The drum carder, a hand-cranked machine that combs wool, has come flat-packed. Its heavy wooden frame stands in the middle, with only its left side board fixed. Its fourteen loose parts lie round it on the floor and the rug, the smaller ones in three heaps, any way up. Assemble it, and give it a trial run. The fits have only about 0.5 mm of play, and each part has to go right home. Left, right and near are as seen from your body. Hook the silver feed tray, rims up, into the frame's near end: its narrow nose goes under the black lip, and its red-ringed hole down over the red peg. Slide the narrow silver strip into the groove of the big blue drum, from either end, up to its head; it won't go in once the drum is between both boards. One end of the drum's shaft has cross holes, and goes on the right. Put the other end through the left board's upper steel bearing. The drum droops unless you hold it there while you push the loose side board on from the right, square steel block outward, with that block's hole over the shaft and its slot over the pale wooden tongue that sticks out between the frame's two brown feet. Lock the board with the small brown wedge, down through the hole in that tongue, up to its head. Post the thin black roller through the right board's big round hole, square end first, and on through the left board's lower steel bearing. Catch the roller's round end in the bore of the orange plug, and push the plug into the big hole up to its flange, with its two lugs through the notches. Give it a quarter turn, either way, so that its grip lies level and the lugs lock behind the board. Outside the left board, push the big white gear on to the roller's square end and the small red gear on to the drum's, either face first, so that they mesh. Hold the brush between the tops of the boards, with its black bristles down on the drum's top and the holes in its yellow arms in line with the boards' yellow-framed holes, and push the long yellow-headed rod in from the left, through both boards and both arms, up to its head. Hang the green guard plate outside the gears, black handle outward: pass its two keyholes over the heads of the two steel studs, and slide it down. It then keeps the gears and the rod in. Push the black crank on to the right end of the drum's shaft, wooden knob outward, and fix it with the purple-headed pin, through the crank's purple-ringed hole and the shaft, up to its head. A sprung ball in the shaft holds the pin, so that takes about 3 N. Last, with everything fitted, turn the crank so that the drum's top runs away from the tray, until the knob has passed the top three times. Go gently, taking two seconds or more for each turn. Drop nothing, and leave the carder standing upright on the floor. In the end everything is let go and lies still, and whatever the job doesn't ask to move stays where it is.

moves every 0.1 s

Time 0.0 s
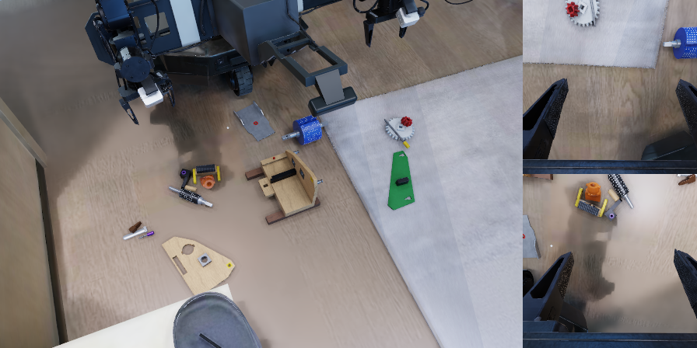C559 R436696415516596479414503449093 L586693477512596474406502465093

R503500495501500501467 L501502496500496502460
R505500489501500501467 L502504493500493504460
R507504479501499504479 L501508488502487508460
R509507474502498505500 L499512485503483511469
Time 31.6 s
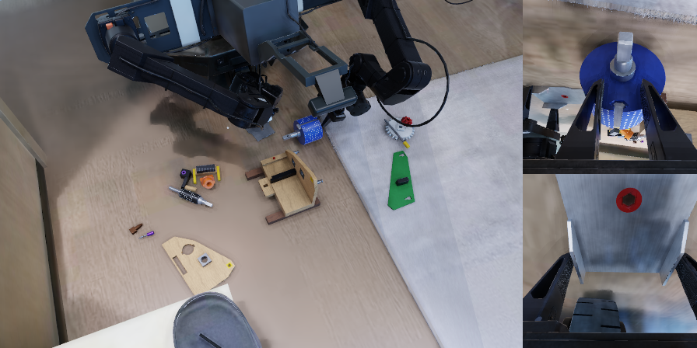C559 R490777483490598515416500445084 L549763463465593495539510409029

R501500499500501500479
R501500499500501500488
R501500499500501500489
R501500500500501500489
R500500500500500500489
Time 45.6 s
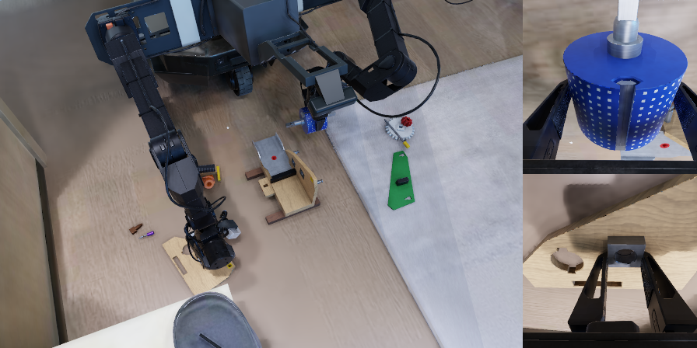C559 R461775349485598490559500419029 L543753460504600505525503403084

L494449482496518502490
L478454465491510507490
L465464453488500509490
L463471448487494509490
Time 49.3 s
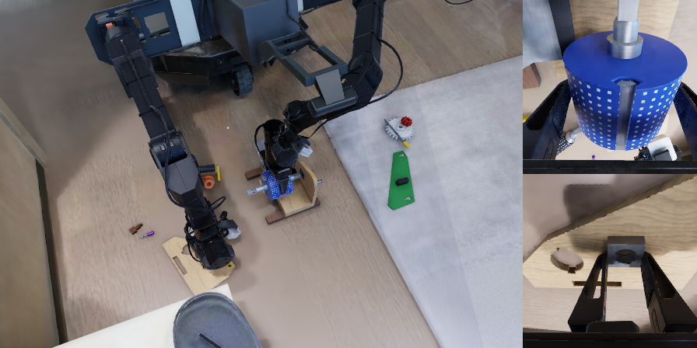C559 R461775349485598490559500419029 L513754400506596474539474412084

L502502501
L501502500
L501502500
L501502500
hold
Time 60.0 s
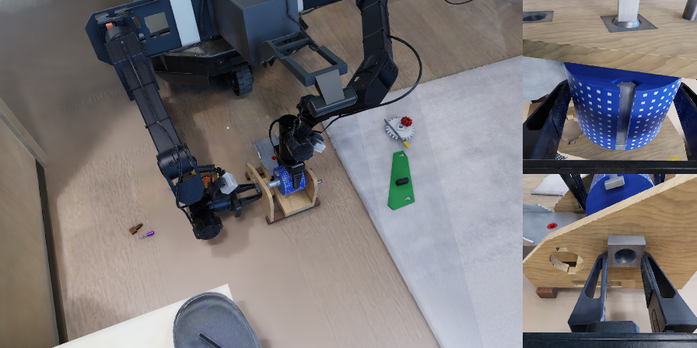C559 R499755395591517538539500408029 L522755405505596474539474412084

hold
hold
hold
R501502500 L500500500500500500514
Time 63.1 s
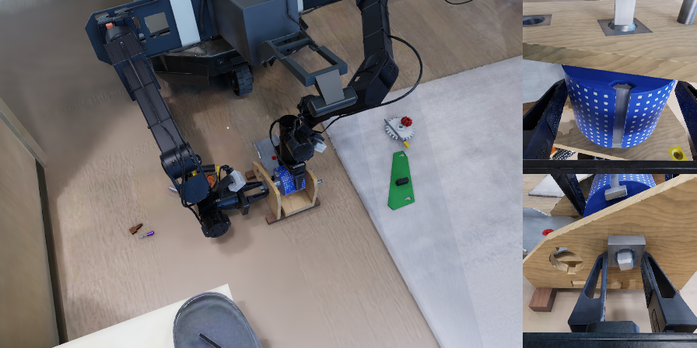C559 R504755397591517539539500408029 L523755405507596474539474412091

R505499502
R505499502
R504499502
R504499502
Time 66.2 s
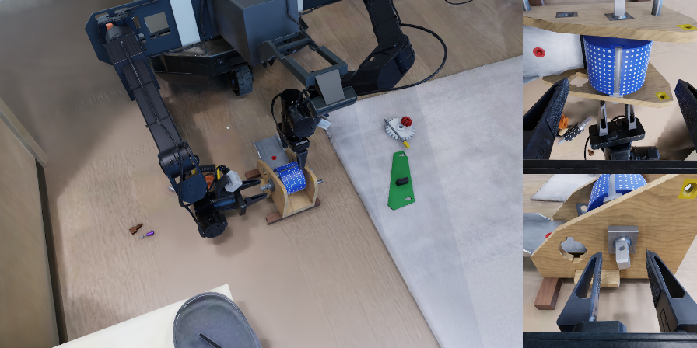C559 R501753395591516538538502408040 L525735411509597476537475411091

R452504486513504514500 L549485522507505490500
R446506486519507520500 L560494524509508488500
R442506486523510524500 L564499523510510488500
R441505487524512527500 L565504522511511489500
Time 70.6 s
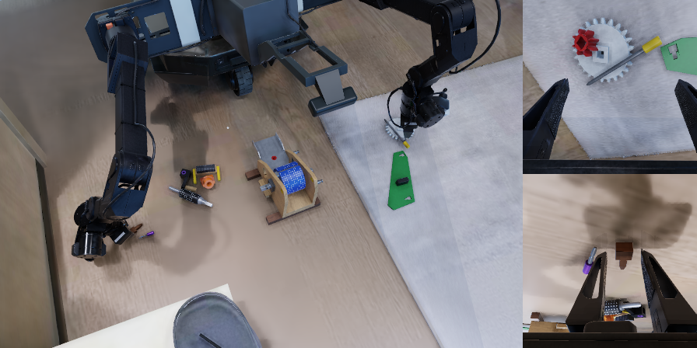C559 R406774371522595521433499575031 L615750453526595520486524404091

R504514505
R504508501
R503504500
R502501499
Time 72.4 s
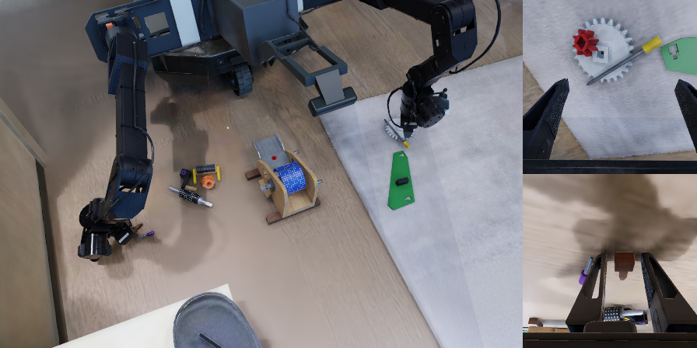C559 R407777372522595521434499575031 L615750453526595520486524404091

R500500500500500500476
R500500500500500500476
R500500500500500500488
R500500500500500500492
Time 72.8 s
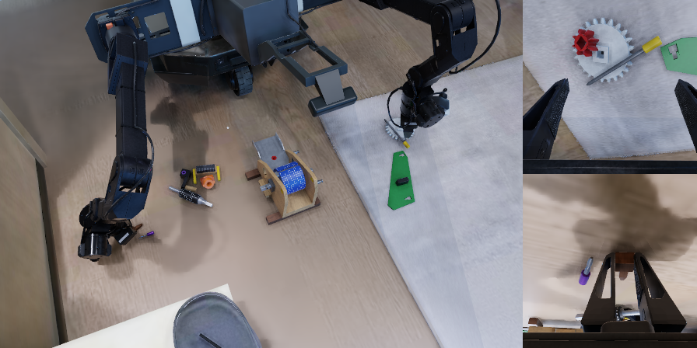C559 R407777372522595521434499575016 L615750453526595520486524404091

R500500500500500500492
R500500500500500500492
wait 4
R500492500
R500484500
R506475502499495499490
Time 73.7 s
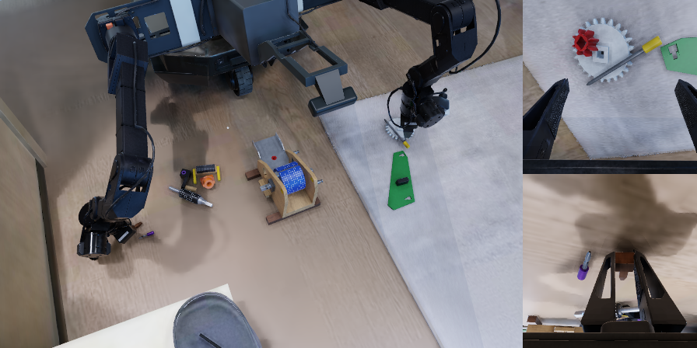C559 R407774373521595521431499573016 L615750453526595520486524404091

R512470502497491498490
R527474509496482494490
R538479515494474492490
R545482520494471488490
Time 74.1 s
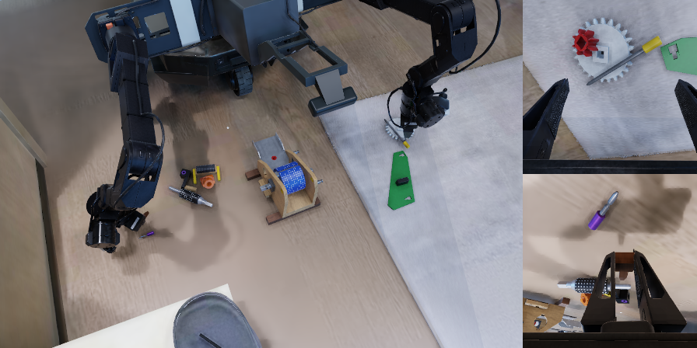C559 R417766376524595521414511551016 L615750453526595520486524404091

R546481522494471485490
R542481523494471483490
R541481523493472481490
R539482522492473479490
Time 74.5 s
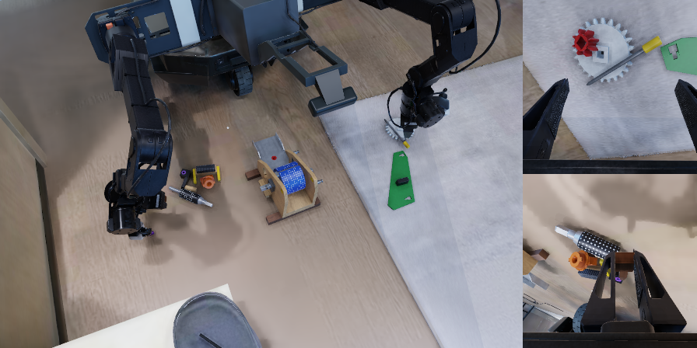C559 R433760384537590524407536509016 L615750453526595520486524404091

R538482521491473478490
R537485519490475478490
R537487517489476477490
R537491515488476476490
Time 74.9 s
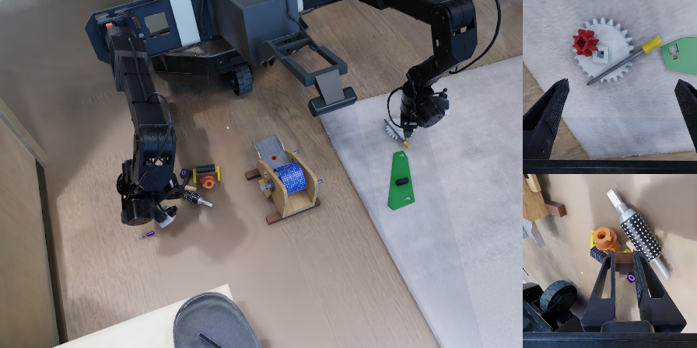C559 R447755391554579528427561469016 L615750453526595520486524404091

R537495513487476475490
R538500510485477475490
R537503509484479476490
R540506508482479475490
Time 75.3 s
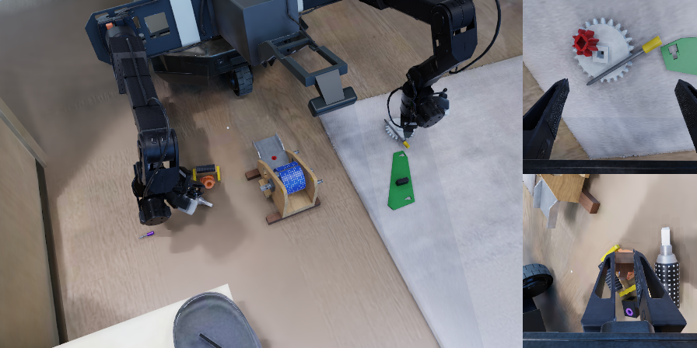C559 R462755395569565532466568436016 L615750453526595520486524404091

R542508508481480476490
R545511508480482477490
R546511508479483477490
R548509510478484477490
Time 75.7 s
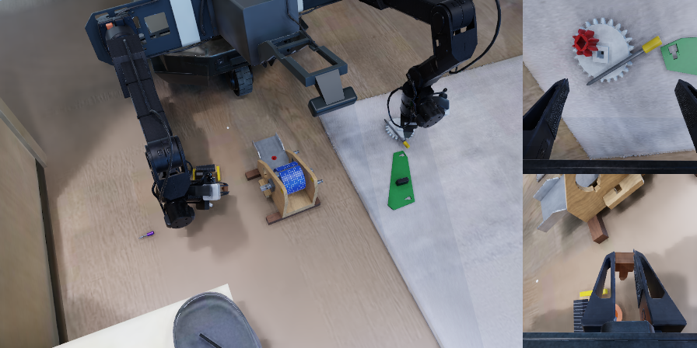C559 R479758398579550534506550414016 L615750453526595520486524404091

R550506512477485478490
R548501513478487479490
R544497512480489480490
R534494510484492484490
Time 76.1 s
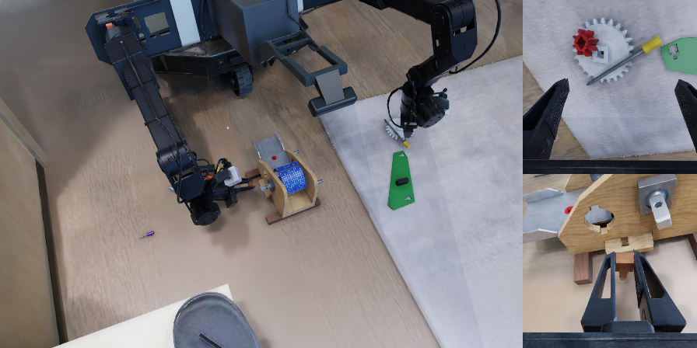C559 R498758403586536536533514407016 L615750453526595520486524404091

R527492509486494487490
R518491508490495490490
R512492507494497492490
R505495503498499496490
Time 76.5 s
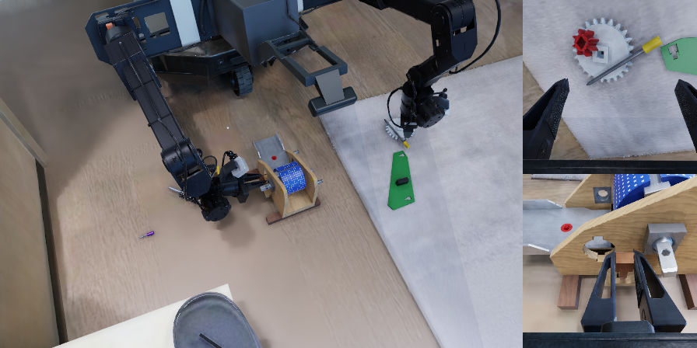C559 R503756405588531536538500407016 L615750453526595520486524404091

R501498502
hold
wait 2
R504501504499499499490
R507504506
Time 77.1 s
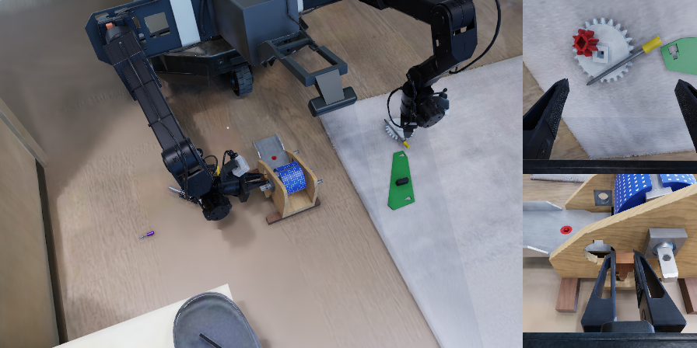C559 R504756406588530536538499408016 L615750453526595520486524404091

R505506505
R501507501500499500490
R500505499
R500503498
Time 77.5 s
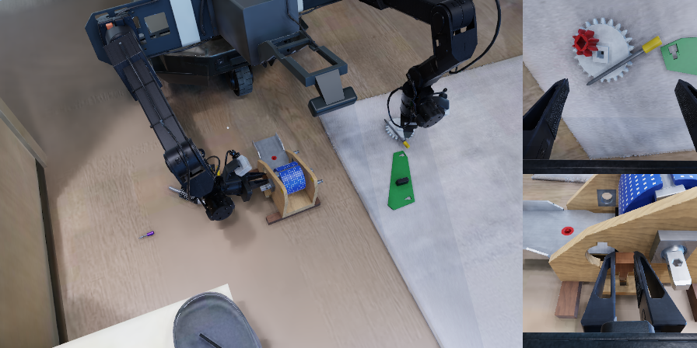C559 R505757407588530537539499408016 L615750453526595520486524404091

R500501499
hold
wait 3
R500502499500500499490
R500503499500500498490
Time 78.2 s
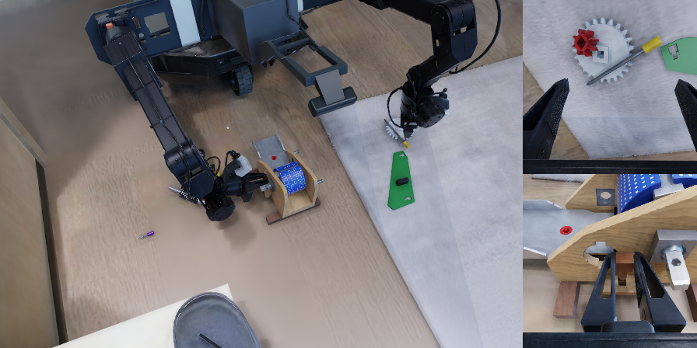C559 R505758407588529537539499408016 L615750453526595520486524404091

R499504499500501498490
R499504499500501497490
R499504499
R499505499
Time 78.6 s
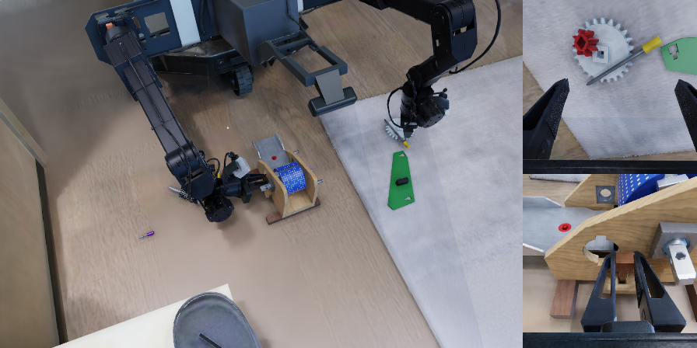C559 R505759407589527537539497408016 L615750453526595520486524404091

R499504499
R499503499
R499504500
R500504500
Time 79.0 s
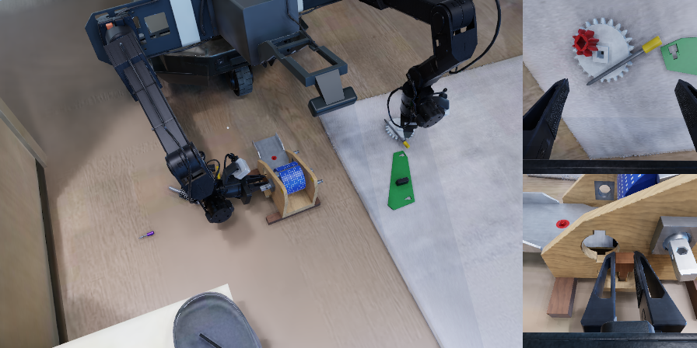C559 R505761407589527537539497408016 L615750453526595520486524404091

R500503500
R499503500
R499503500
R499504500
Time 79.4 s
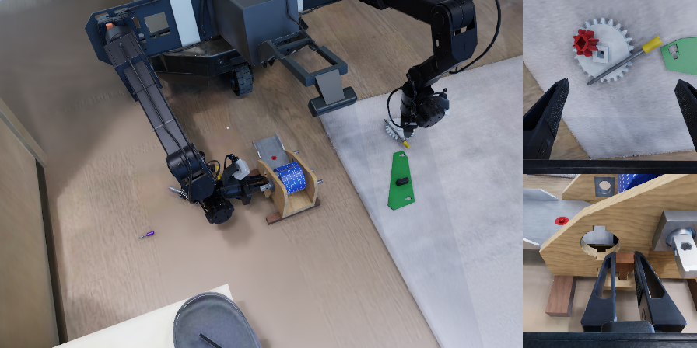C559 R505762407589527537539497408016 L615750453526595520486524404091

R500504500
R500504500
R500503500
R500503500
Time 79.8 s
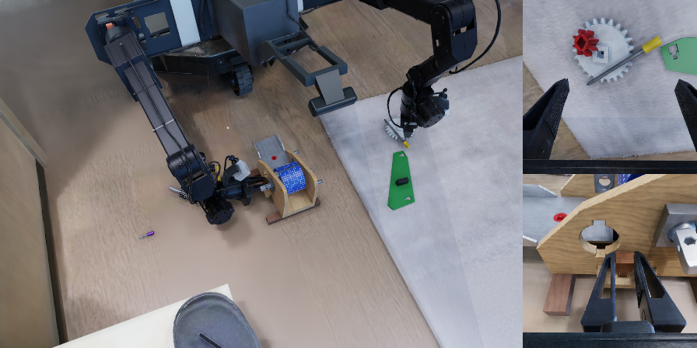C559 R505763407589527537539497408016 L615750453526595520486524404091

R500504500
R500504500
R500504500
R500504500
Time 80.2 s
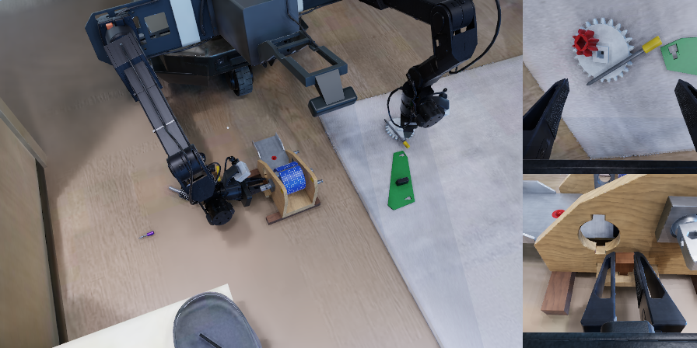C559 R505764407589526537539497408016 L615750453526595520486524404091

R500503500
R500503500
R500504500
R500504500
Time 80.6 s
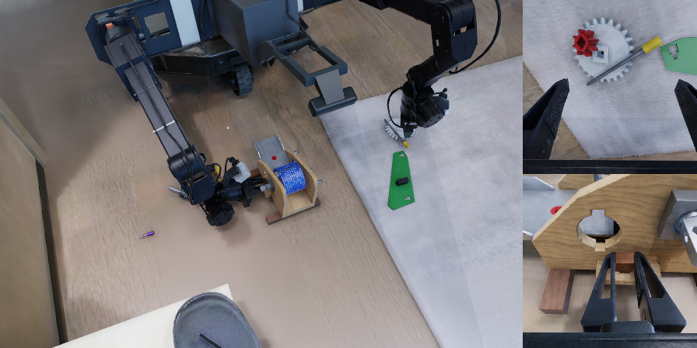C559 R505765407589526537539497408016 L615750453526595520486524404091

R500504500
R499504500
R500504500
R500504500
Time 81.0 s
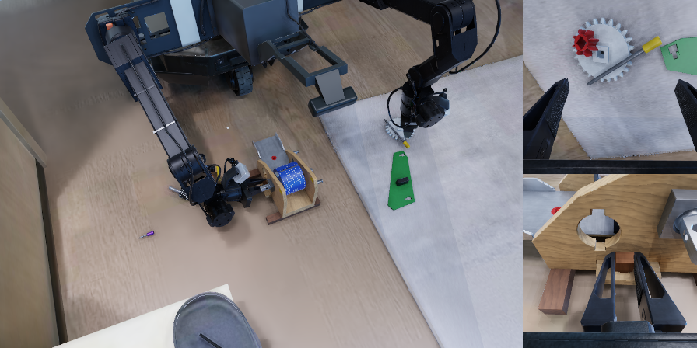C559 R505765407589525537539497408016 L615750453526595520486524404091

R499504500
R499504500
R500504500
R500504500
R499504500
R499504500
R500504500500500501540
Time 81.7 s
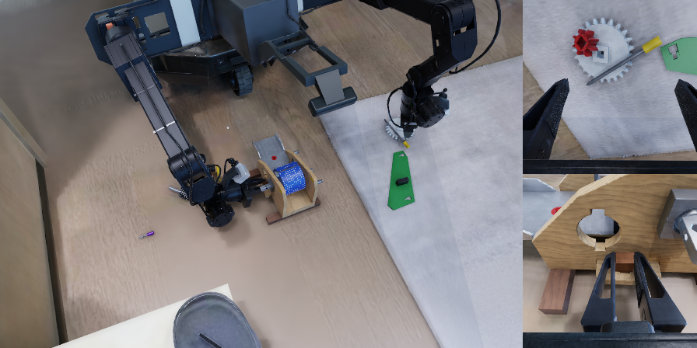C559 R505766407589525537539497408021 L615750453526595520486524404091

R500504500500500501540
R500502501500500501534
R500500500500500500514
hold
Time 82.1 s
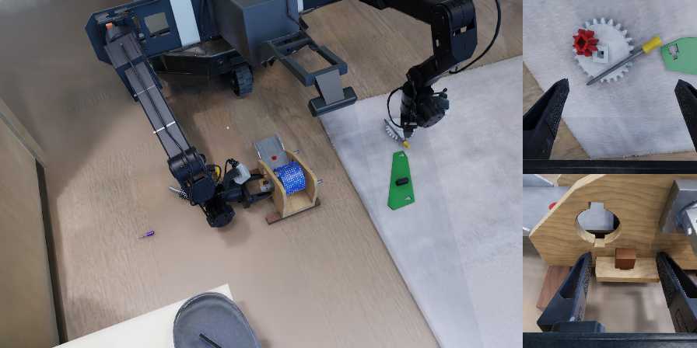C559 R505767407589526537539497408059 L615750453526595520486524404091

hold
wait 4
R492497496
R484494493
R473492488501501503500
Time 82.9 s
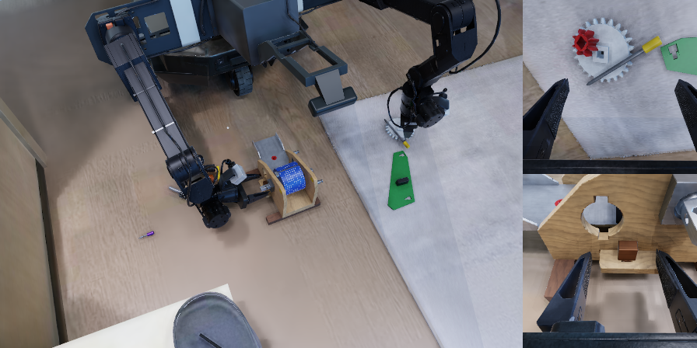C559 R501766406589526537539499408059 L615750453526595520486524404091

R468490484502502505500
R464490480506505517500
R462492479510508528500
R465489482511511533500
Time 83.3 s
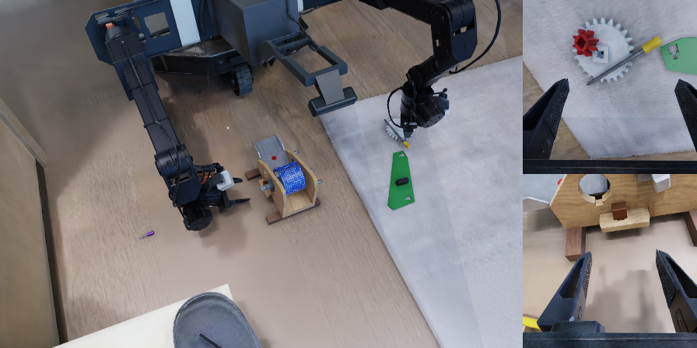C559 R488763399582546534529518406059 L615750453526595520486524404091

R467487487511514535500
R466485494511516534500
R464484495510517533500
R459484497509519533500
